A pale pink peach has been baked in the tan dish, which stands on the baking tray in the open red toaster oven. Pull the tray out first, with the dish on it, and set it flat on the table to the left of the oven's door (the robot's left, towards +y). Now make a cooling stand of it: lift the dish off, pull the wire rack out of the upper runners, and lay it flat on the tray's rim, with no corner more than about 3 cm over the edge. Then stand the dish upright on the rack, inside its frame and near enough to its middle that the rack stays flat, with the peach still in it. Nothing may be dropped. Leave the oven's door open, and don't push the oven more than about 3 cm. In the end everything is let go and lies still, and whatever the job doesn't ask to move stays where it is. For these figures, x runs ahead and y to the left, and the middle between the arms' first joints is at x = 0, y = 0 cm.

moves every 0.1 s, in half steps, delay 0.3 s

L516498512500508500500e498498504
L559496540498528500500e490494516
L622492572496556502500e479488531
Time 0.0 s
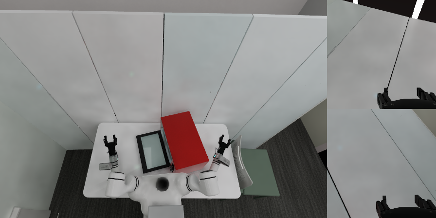C558 R629818386547479586580551469062e572786303 L403792378484447583594465496062e425786297

L673494583492576504500e471480545
L718504571486592512500e464472555
L741524534477600521500e458464561
L737550487471602531500e454454565
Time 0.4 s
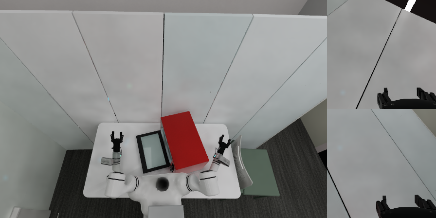C558 R629818386547479586580551469062e572786303 L426792389514450586587465465062e422784302

L700580444469596541500e466452567
L651598419468586549500e478450567
L599606405470574551500e480448559
L543600413476558549500e486454550
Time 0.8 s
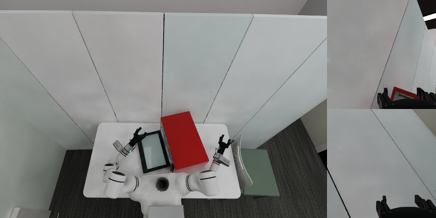C558 R629818386547479586580551469062e572786303 L474803388577476559550465421062e416776315

L512580434483540539500e493464538
L499548462491522524500e497478522
L496518488498508510500e500492508
hold
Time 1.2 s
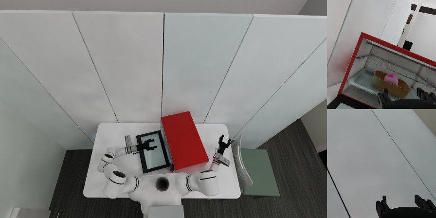C558 R629818386547479586580551469062e572786303 L487823370597513522525461412062e413768324

hold
hold
hold
L502500500490498500500
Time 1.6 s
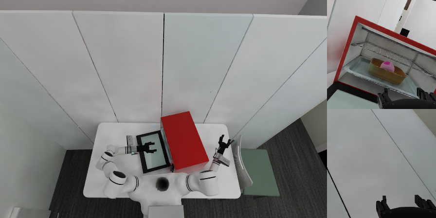C558 R629818386547479586580551469062e572786303 L487826368597517518524461411062e412766327

L502500500482494501500
L506504506468488501493
L508508510454482503493
L518512513446480502489
L524516515440478504492
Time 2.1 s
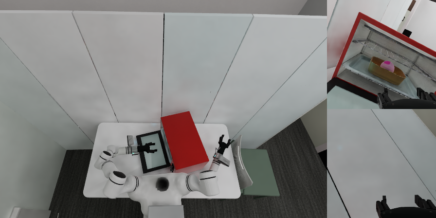C558 R629818386547479586580551469062e572786303 L488826368596520520527448419060e409762328

L529518517440478506490
L532516515442478506493
L533518517442476508490
L538518513442476510493
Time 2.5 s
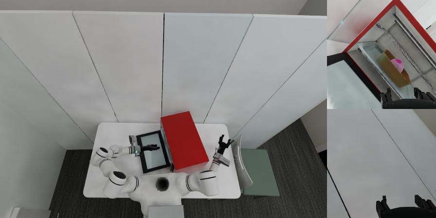C558 R629818386547479586580551469062e572786303 L494829370592531523538420453047e407755332

L540518513448476510490
L540520513454478509493
L538522511472486505493
L540520507488496504500
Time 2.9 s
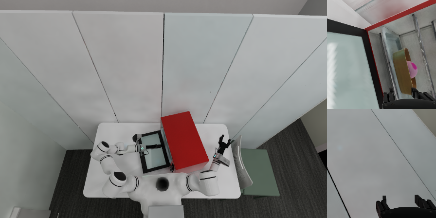C558 R629818386547479586580551469062e572786303 L501833372586546523548412498036e411748338

L536522505
L536520507
L532520505
L530516503
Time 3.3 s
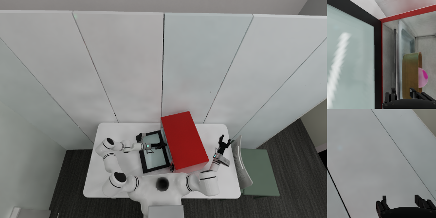C558 R629818386547479586580551469062e572786303 L508837375583551522550414513029e418747342

L516510498500500500472
L506504498500500500472
L500502500500500500483
L502498500500500498490
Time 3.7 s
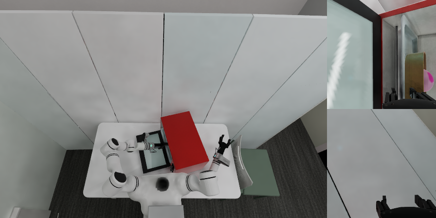C558 R629818386547479586580551469062e572786303 L513840376583552522550414513017e422750343

L504496498500500498490
L504496498500500498490
L504496500
hold
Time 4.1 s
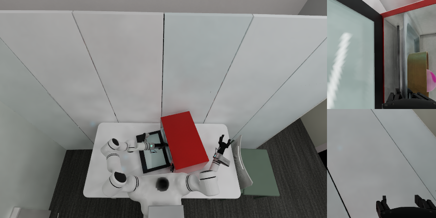C558 R629818386547479586580551469062e572786303 L513840376583552522550415513011e423751343

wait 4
L488496498
L478494495
L456498491
L442502486
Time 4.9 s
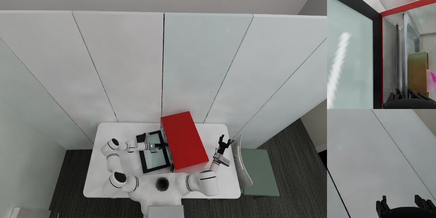C558 R629818386547479586580551469062e572786303 L513839375583551522550414513011e421750342

L421502480
L411500477
L403502477
L403500477
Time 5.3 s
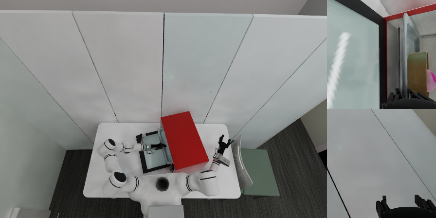C558 R629818386547479586580551469062e572786303 L503839373583551522549414513011e415748340

L403500475
L401502477
L403502475
L403500475
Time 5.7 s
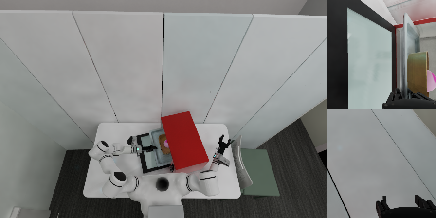C558 R629818386547479586580551469062e572786303 L484839368583551522550414512011e406746336

L413500475
L419502477
L427500476498488500490
L429498474496476500490
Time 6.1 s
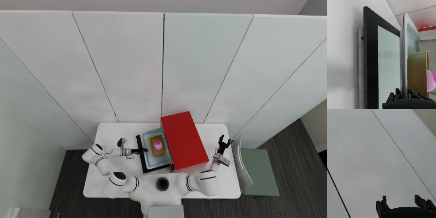C558 R629818386547479586580551469062e572786303 L466839363583551522550414512011e399745330

L419498467496462500490
L405500465498456502490
L399504457496452502490
L401504459498452502490
